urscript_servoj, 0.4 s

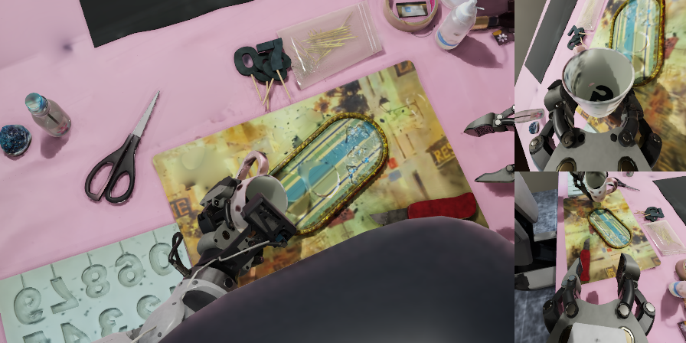R joints -26 -2 -14 -83 -76 -41 -57, 271 -354 126, 20 88 -44, 97 -23 -1, 65. L joints 40 -57 12 -107 74 33 -28, 335 -34 76, 63 -57 -52, -77 -43 -46, 81. Camera 183 12 1005, 20 -8 -98, -38 -93 0
servoj([-0.4542, -0.0410, -0.2500, -1.4427, -1.3277, -0.7225, -0.9972]) # right
rq_move(117) # right
servoj([0.6912, -0.9891, 0.2035, -1.8630, 1.2993, 0.5700, -0.4930]) # left
rq_move(83) # left

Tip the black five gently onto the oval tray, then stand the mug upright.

rq_move(118) # right
servoj([0.5755, -1.1566, 0.2748, -1.8179, 1.4839, 0.4969, -0.8615]) # left
rq_move(171) # left
